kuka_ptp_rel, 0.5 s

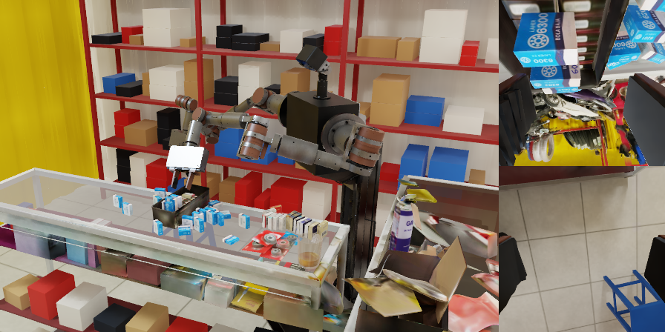R joints -62 44 97 -118 56 126 -8, 460 -446 14, 25 2 -97, 62 -77 14, 72. L joints -16 105 23 -45 -88 101 69, 572 112 126, 38 50 -78, -72 69 9, 51. Camera 896 1742 801, -32 -88 -34, -94 34 0

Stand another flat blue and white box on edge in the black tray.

L: PTP_REL {A1 -1.81, A2 -3.42, A3 -2.98, A4 -1.34, A5 -3.42, A6 3.56, A7 2.34}
L: GRIP(49.6)
